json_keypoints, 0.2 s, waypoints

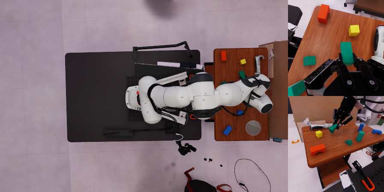R 580 137 59, -14 52 -84, 96 29 2, 31. Camera 9 69 2018, -3 -3 -100, 100 2 -3
{"arm": {"points": [595.8, 74.6, 160.5, 555.4, 129.5, 58.6, 603.8, 144.1, 59.8]}}

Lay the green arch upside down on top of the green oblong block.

{"arm": {"points": [578.4, 97.2, 176.9, 559.1, 132.8, 63.5, 578.7, 137.7, 63.5]}}
